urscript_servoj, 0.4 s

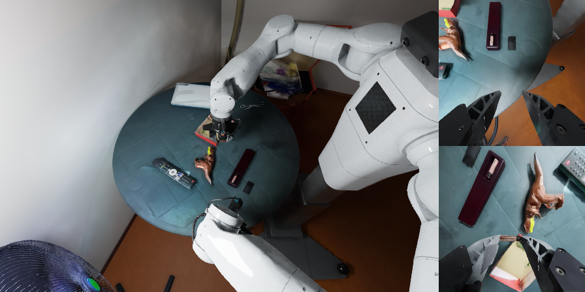R joints -12 -47 -5 -95 5 45 70, 416 -157 91, 0 0 -100, 100 8 0, 44. L joints 8 -33 13 -94 -17 4 -66, 367 176 85, -16 -34 -93, -90 44 0, 41. Camera 398 336 753, 3 -57 -82, -100 -5 0
servoj([-0.2089, -0.8177, -0.0952, -1.6535, 0.0941, 0.7786, 1.2172]) # right
rq_move(114) # right
servoj([0.1436, -0.5763, 0.2339, -1.6452, -0.3053, 0.0648, -1.1562]) # left
rq_move(124) # left

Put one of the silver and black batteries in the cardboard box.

servoj([-0.2733, -0.7654, -0.0218, -1.5422, 0.1729, 0.9197, 1.1394]) # right
rq_move(148) # right
rq_move(125) # left
